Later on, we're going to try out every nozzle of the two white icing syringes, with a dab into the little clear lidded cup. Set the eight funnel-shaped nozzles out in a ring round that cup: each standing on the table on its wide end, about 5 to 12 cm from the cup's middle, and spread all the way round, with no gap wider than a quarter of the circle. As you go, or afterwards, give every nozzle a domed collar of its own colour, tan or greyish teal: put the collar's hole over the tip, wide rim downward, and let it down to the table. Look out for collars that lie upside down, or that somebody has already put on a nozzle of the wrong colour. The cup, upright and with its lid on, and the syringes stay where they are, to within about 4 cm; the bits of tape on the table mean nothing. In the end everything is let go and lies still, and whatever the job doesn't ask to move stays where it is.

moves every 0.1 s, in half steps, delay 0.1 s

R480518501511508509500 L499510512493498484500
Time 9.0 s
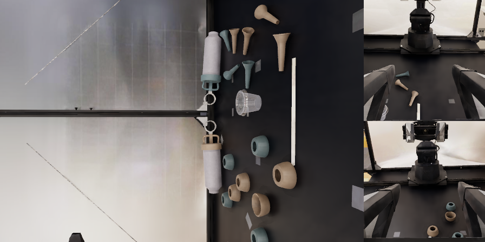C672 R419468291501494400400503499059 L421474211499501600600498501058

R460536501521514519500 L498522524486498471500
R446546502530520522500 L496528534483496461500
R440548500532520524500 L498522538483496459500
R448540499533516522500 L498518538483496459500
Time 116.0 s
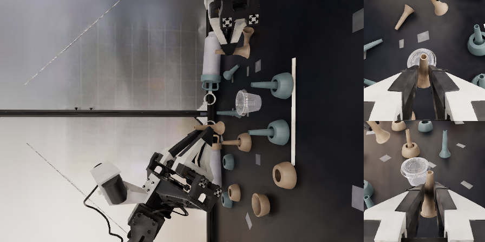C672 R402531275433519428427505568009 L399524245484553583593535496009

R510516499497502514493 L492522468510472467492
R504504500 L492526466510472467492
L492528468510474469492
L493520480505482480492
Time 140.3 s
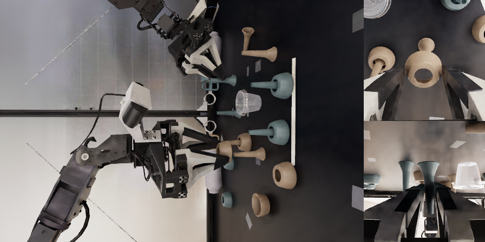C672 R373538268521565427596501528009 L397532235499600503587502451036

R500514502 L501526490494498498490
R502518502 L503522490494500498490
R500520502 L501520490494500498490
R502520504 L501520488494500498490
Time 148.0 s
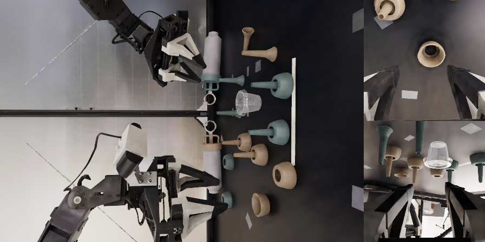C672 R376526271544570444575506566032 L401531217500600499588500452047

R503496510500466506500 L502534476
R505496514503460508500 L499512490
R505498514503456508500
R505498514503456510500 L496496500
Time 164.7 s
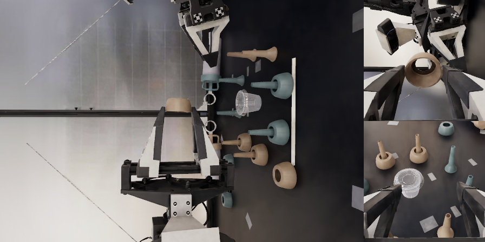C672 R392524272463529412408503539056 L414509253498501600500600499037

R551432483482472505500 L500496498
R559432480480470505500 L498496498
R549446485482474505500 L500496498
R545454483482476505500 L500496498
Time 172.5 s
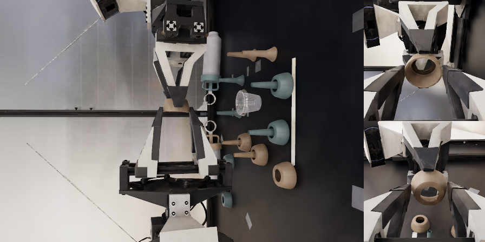C672 R413508253501500400400500499036 L413508253498500600500600500039

R500508554519502511490 L498502474498500500513
R495510542529502518490 L495504448496498500500
R492516529537502520490 L472512444482490501500
R492520525541502519490 L453520455468484502500
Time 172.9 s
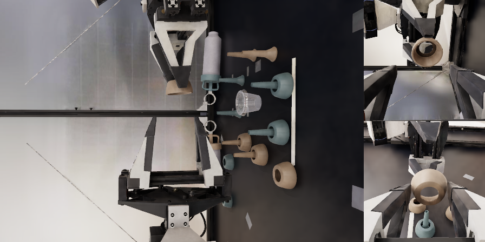C672 R413510259500512401400493499036 L413508249498502600499600498053

R490524525543502519490 L440528464458480501500
R489518521541502519490 L438534468456480499500
R491514517541498519490 L438536470456480499500
R495512514541496517490 L438536472456480499500
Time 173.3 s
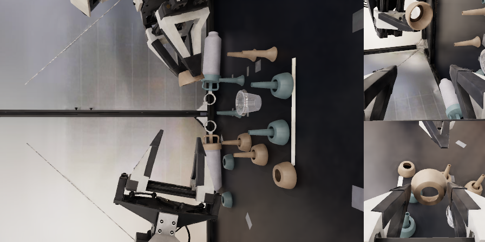C672 R410515263496537407402480497036 L404512242487524596500597476053

R497512512541494515490 L436530476456480497500
R499510512541494513490 L434528478458480495500
R499508512541492511490 L434526478457480493500
R499510512541492509490 L436526476457480491500
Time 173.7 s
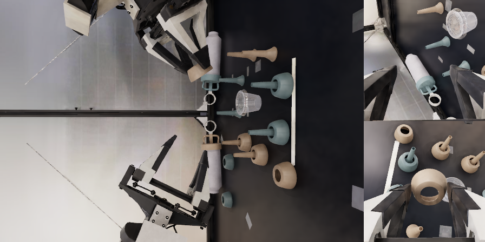C672 R409519266493562422405472486036 L392518237477551583507586449053

R499510512541492507490 L438524478459482489500
R497508512541490509490 L438524478459482489500
R497510512543490507490 L440524478459484487500
R497512512544490505490 L442530476457484485500
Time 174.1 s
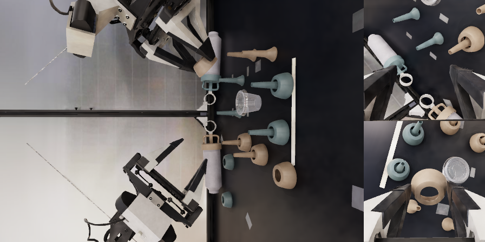C672 R408521269493580440408472473036 L382521233473571565518570431053

R497512512544490503490 L444530478459484483500
R497512512544490501490 L446530477459484481500
R497510512546490499490 L447528479459484481500
R495510510546492497490 L448528477459484479500
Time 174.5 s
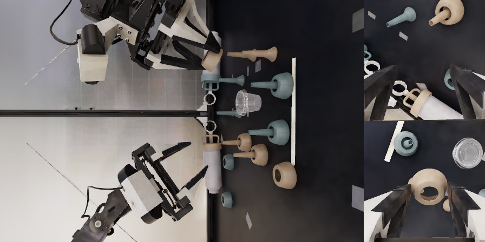C672 R408524271494592460411478461036 L374525229475585546530552420053

R493508510544492495490 L450526477460486477500
R493508512544492495490 L452524477460486477500
R495524512540492495490 L455524479462488474500
R497534510536494494490 L459522483466490476500
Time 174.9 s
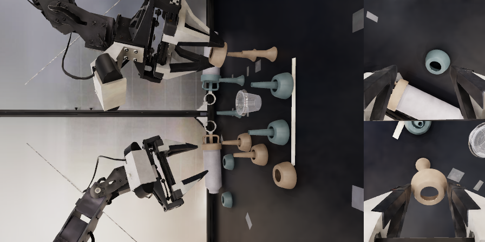C672 R406527274498599489413493451036 L364529225486597520544524414053

R496528506526496494490 L469516486475492482500
R496514504514498497490 L479518491483494487500
L486522495487496489500
R500496498 L488522495489498491500
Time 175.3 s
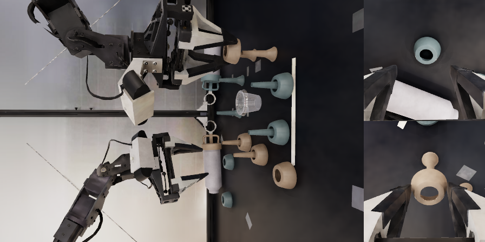C672 R406532275500600500414500449036 L360533223493599508549510414054

R500494498 L490518495491498493500
R500492498 L492518495491498493500
R500494500 L492516497491498493500
R500494500 L492514497491498493500
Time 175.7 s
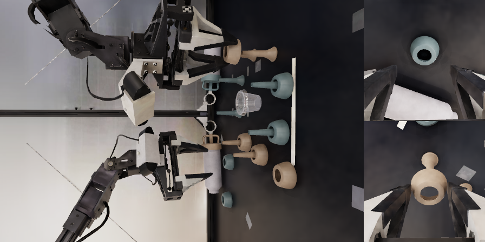C672 R406532274500600500414500449036 L358535223497600504551505414054

R500494498 L492514497494500494500
R500494498 L496508500
R500496500 L498504498
R500496500
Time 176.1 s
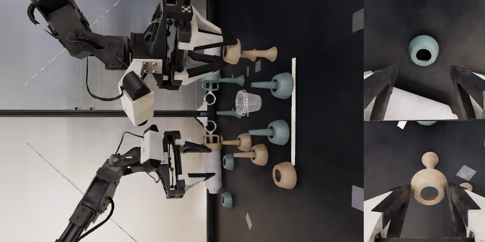C672 R406531274500600501414500449036 L357537222499600501552501414054

R500496500
R500496500
R500496500
R500496500
R500496500
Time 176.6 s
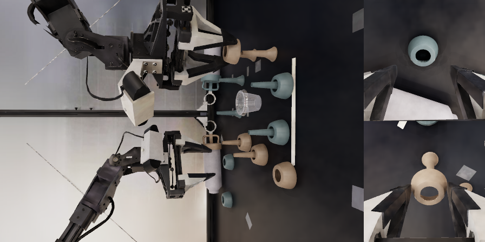C672 R406531274500600501414500449036 L357537222499600501551501414054

hold
hold
hold
hold
R498496498
R498496498
R498496498
R500496498
hold
R500496498
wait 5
R500518498 L498512500
R500534498 L498522502
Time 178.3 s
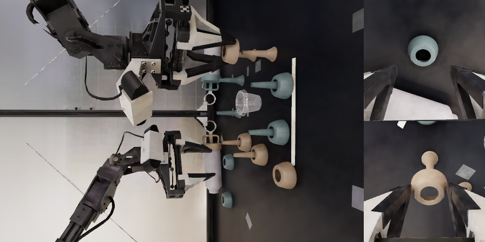C672 R406531274500600500414500449036 L357537222500600500551501414054

R500540502 L500524500
R501536508 L500526498
R501526512 L504530496
R501520512 L506530494
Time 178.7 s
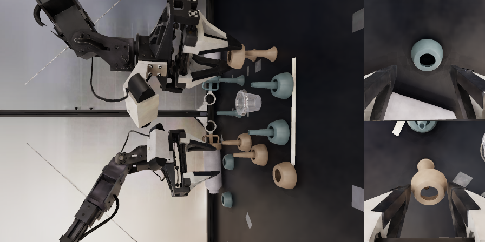C672 R406533273499600498414498449036 L356541223499600501551502414054

R501520512 L506522494
R501518512 L504520494
R501518512 L504520494
R501520512 L505522492
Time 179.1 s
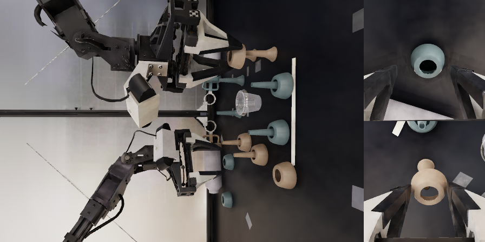C672 R406534273499600498414498449036 L356544223499600501551502414054

R501518512 L505524492
R501518512 L506520494
R501520512 L503514492
R501520512506500500490 L503508492
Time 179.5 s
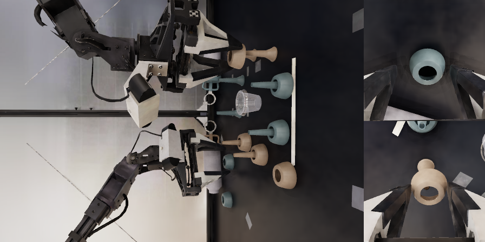C672 R406534273499600498414498449036 L356546223499600501551502414054

R501518512 L504506494
R501518510 L506508494
R501518512506500500490 L506508494
R501518512506500500490 L506506494
R501518512506500500490 L506506494
R501518512506500500490 L506506494
R501518512506500500490 L504504496
R501518512506500500490 L502502496
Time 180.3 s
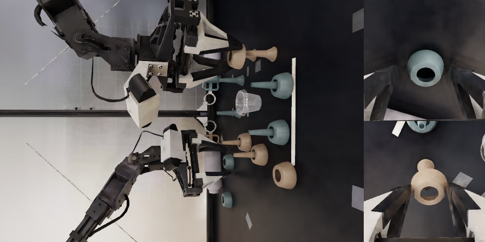C672 R406534273499600498414498449036 L357547222499600501551501414054

R501518512506500500490
R501520514506500500490
R501518512506500500490
R501518512506500500490
R501518512506500500490
R501518512
R503518512506500500490
R501518512506500500490
R501516512
R501518512506500500490
R501518512506500500490
R501516512
R501514508
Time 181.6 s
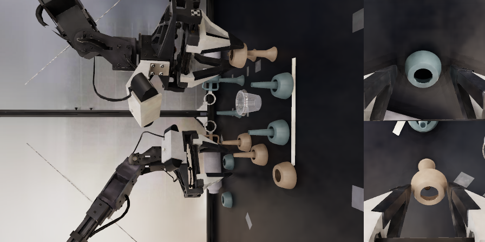C672 R406534273500600498414499449036 L357547222500600500551500414054

R501514508
R501512508
R501512508
R501512508
R501528510 L502500502500500500473
R501544512 L500500502500498500473
R499538512 L500500502500498500484
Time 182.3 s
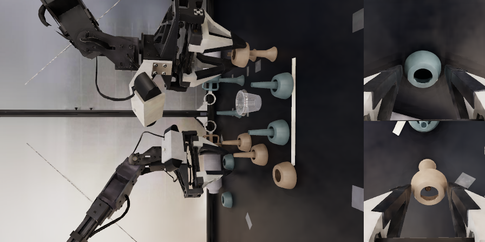C672 R406536273500600498414499449036 L357547222500600500551500414040

R499536508 L500500500500500500491
R501536508 L500500500500500500491
R501540508 L500500500500500500491
R501530510
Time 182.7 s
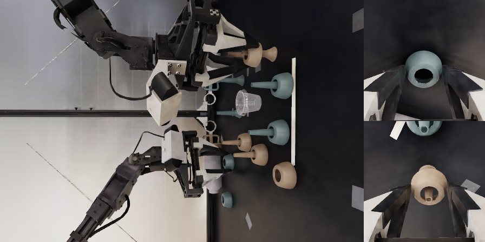C672 R406541274500600498414499449036 L357547222500600500551500414037

R501526508
R501526508
R501528510
R501528510
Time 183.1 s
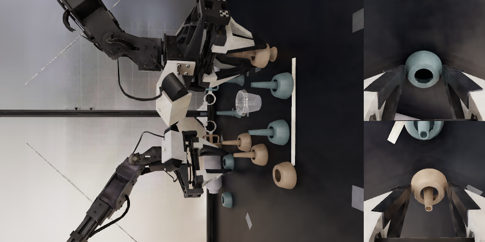C672 R406544273500600498414499448036 L357547222500600500551500414037

R501530510
R501524508
R501518510
R501514510
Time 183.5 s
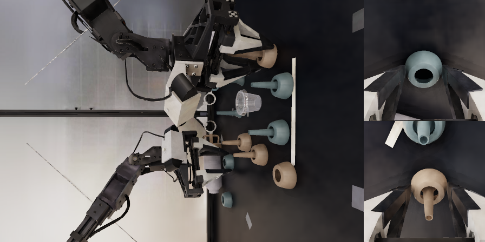C672 R406546273500600498414499448036 L357547222500600500551500414036

R501512510
R501512510
R501512510
R501512510
R501512510
R501512510
R501512510
R501512510
R501512510
R501512510
R500508506
R500508506
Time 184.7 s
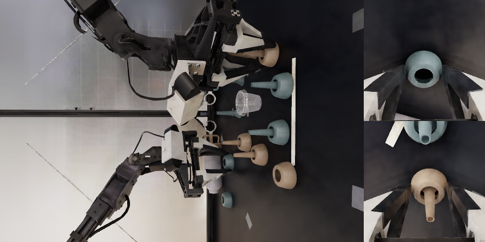C672 R406547274500600499414499448036 L357547222500600500551500414036

R500506506
R500506506
R500506506
R500506506
R500506506
R500506506
R500506504
R500506504
R500506506
R500506504
R500506504
R500506506502500500519
R500506506502500500519
R500506506502500500514
R500506504
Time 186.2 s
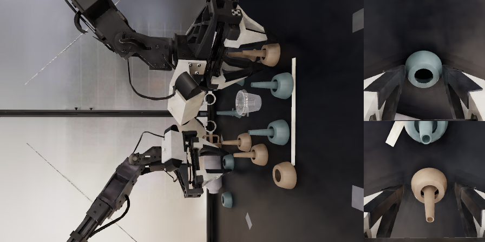C672 R406547274500600499414499448053 L357547222500600500551500414036

R500506504
R500506506
R500506506
R500482500
R499454490
R502432472500496500500
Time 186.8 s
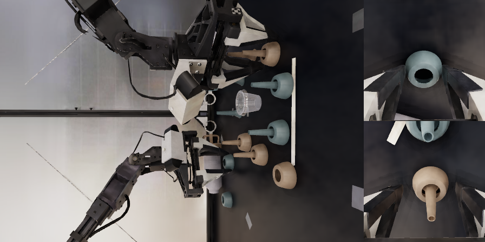C672 R406546275500600501414500448054 L357547222500600500551500414036

R505416456496490500500
R509420453496488500500
R517424447496484498500
R524424438496478498500
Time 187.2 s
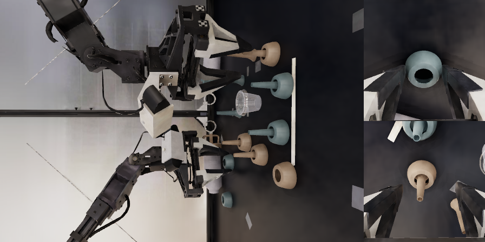C672 R406535270500600502416501445054 L357547222500600500551500414036

R524436442496480500500
R526452438498478500500
R527460428498476500500
R525466428498476500500
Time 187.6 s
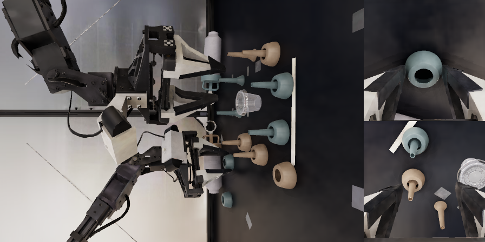C672 R409525258500600501425501434054 L357547222500600500551500414036

R527480422498474498500 L498482506
R529492418498472498500 L497462510500498500490
R529498420498474500500 L493450514
R529512424498476500500 L500444528504486502490
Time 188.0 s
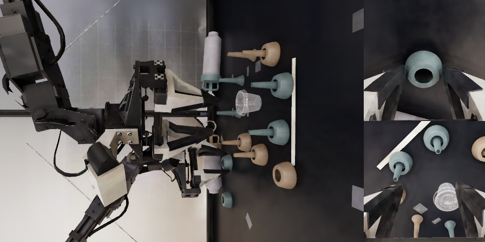C672 R411524247500600501434501425054 L357545222501600499552498414036

R529524424496474500500 L507444540504476502490
R527528428496476498500 L515450545504474502490
R524538438496480500500 L521454551504474502490
R523548446496484500500 L525460550504472502490
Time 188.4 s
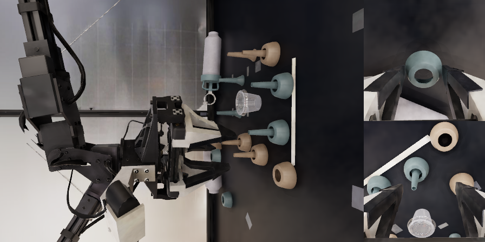C672 R414530236500600502444501417054 L358538226501600499563498423036

R521550455498486500500 L523466547504474502490
R516526469496490498500 L525466550502470502490
R513502481496494498500 L530464554502464502490
R509486487494496498500 L534466562502460500490
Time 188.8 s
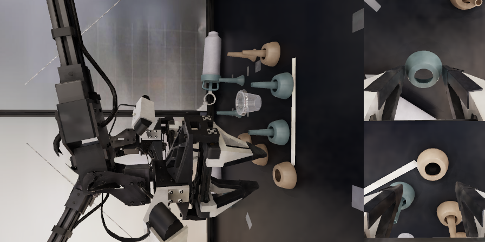C672 R416539230500600503450502414054 L362532233500600500578500437036

R511484489 L532466566502460500490
R509484491 L528470564502462500490
R509484491 L526474558502468500490
R510484493 L521480549502474500490
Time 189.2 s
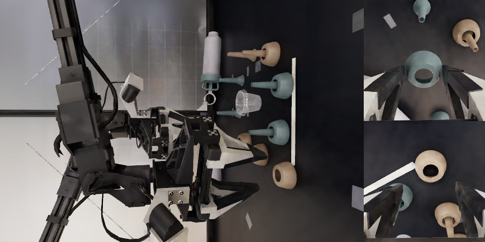C672 R416539230500600502450502413054 L366527243500600499591500459036

R510486493 L516496537502482500490
R508486493 L512508529502488500490
R508486493 L510516523502492500490
R508486493 L507514522502492500490
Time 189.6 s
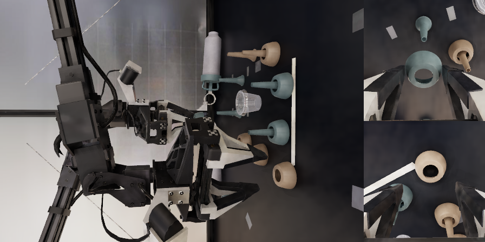C672 R416539230500600502450501413054 L369527248500600499595499470036

R508486493 L507512520502494502490
R508484493 L507510520504494502490
R510486493 L507510522504494502490
R508488495 L507510518
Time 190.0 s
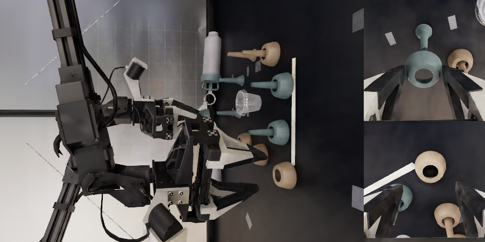C672 R417539230500600501451501413054 L369530249500600499597500475036

R506490498 L507506516
R504490498 L505500514
R502490498 L505498512
R502490498 L505498512
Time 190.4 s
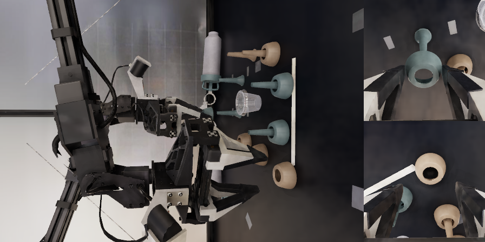C672 R417539229500600501451501413054 L370531250500600499597500476036

R502490498 L503498510
R504490498 L501496508
R502490498 L500498506
R502490498 L500496506
R504490498 L502496506
R502490498 L500496506
R500490498 L502498506
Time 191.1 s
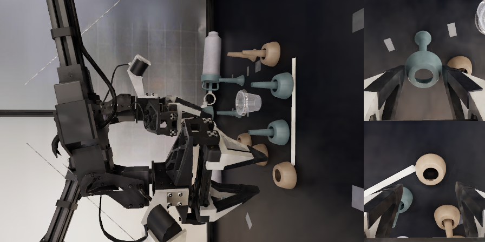C672 R417539229500600501451501413054 L370531251500600499597500476036

R500490498 L502496506
R500490498 L502498506
R500490498 L502496506
R500490498 L500496506
R500494498 L502498506
R500496498 L502498504
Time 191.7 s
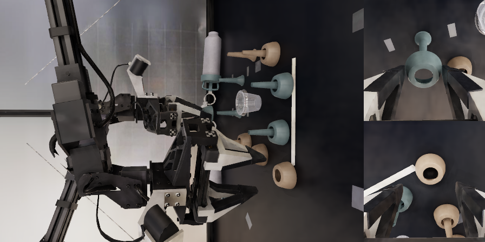C672 R417538229500600500451501413054 L370531251500600499597500476036

L502498504
L500498504
L502498504
L500498504
L502500504
L502498504
L502498504
L502498504
R500514500 L500518504
R500524500 L500532504
R500526502 L502536502
R501536508 L504524498
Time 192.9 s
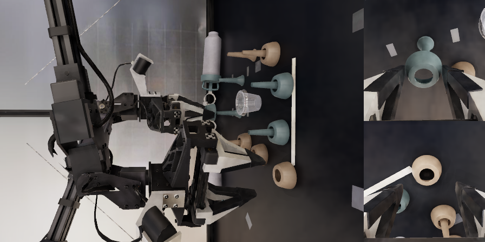C672 R417538228500600498451499413054 L369533252499600501597501476036

R501544510 L504514496
R501548510506500502500 L504508496
R501542512508502501500 L504508496
R501544514508500501500 L504508496
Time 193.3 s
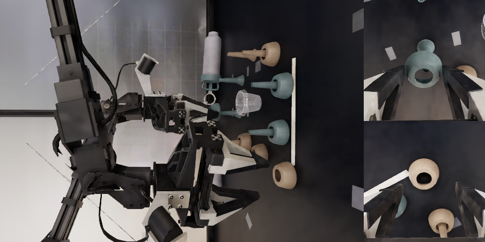C672 R417539227500600496451497413054 L369535252499600501597501476036

R501550514508500499500 L504508496
R499552514508502499500 L504508496
R499554514508502499500 L504508496
R499552514510502499500 L504508496
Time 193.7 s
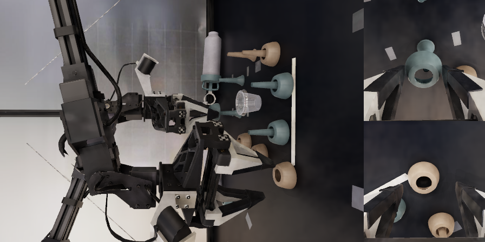C672 R417542227500600496452496413054 L369535252499600501597501476036

R499546514510502499500 L504504496
R499540514508502499500 L504504496
R499534514508502499500 L504504498
R499534512508502499500 L504504498
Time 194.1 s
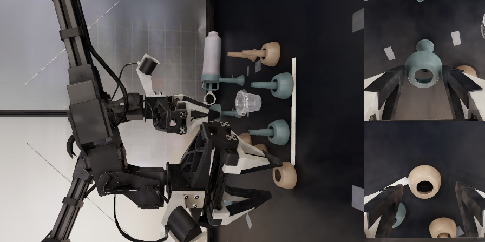C672 R417543227500600497452497413054 L370536252499600500597501476036

R499532514508502499500 L504502498
R497532514508502499500 L502504498
R497532512508502499500 L502504498
R497532514508502499500 L502504498
R497532514508502499500
R499530512508500499500 L502504498
R497530512508502499500
R497532512508502499500
R497532512506502500500
R497532512506502500500
R499532512508500499500
R497528514508502499500
R497528512508502499500
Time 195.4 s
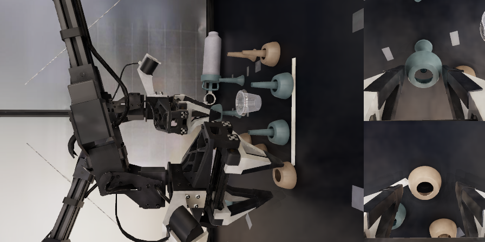C672 R418544227500600497452497413054 L370536252499600500597501475036

R499528512506502500500
R497528510506502500500
R497530512508502499500
R497528512508502499500
R497528510506502500500
R497528510506502502500
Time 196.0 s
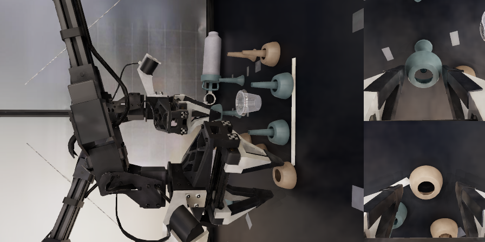C672 R418544228500600497452498413054 L370536252499600500597501475036

R497528510506502502500
R497528510506500500500
R499528512506500500500
R499528512508502499500
R497536516508502499500 L500514500
R497542518508502499500 L500528500
R497540518506502500500 L500538500
R497536516506502500500 L500534500
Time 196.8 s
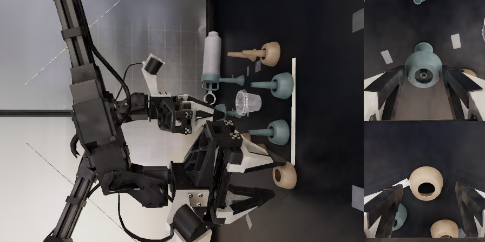C672 R418546228500600497452498413054 L370540252499600500597501476036

R495530514506502500500 L500528500
R497526512506500500500 L500518498
R497526514508500499500 L502516498
R495524514508502501500 L502514500
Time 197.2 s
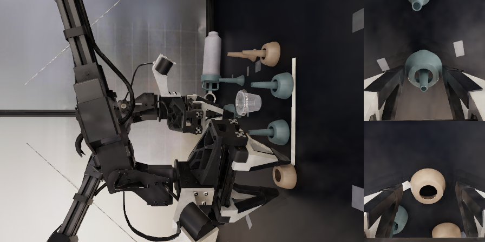C672 R418546228500600497452498413054 L370543252499600500597501476036

R495526512506502500500 L500518500
R497524510 L500518500
R497524512506502500500 L500518498
R497524512506502500500 L500512498
